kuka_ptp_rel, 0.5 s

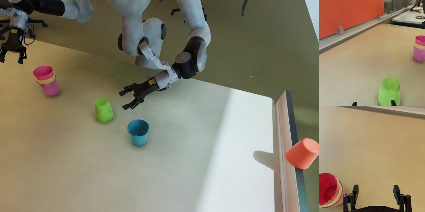R joints -7 24 21 -115 4 55 37, 464 -329 158, 78 22 -59, 27 -96 0, 69. L joints -4 29 -1 -93 -7 19 -58, 473 190 125, 56 -72 -42, -80 -60 -2, 69. Camera 919 454 619, -67 -19 -72, -33 94 5

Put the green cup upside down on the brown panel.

L: PTP_REL {A1 0.16, A2 -0.37, A3 2.47, A4 -1.10, A5 0.50, A6 -0.04, A7 -1.98}
L: GRIP(69.4)
